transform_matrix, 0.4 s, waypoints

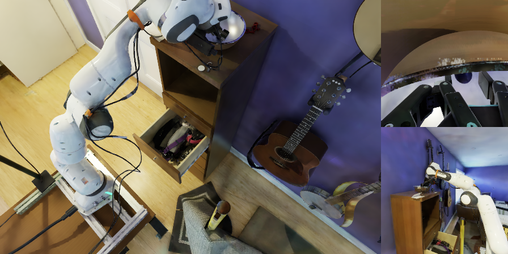R 735 -107 633, 56 3 -83, -5 100 0, 39. Camera 108 -554 1327, 33 31 -89, 69 -72 0
matrix: -0.829 -0.055 0.556 0.735 -0.044 0.998 0.033 -0.107 -0.557 0.003 -0.830 0.633; gripper: 0.039

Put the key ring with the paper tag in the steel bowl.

matrix: -0.735 -0.032 0.677 0.687 -0.020 0.999 0.025 -0.120 -0.678 0.004 -0.735 0.720; gripper: 0.038
